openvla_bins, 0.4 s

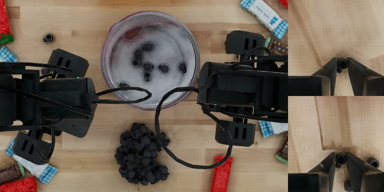R 147 -12 701, -21 -1 98, 12 -99 1, 13. L -143 24 697, 18 11 98, -38 92 -3, 13. Camera 713, 1 -2 -100

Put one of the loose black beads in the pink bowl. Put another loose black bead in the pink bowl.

127 127 108 130 114 123 0 136 122 104 126 142 111 0
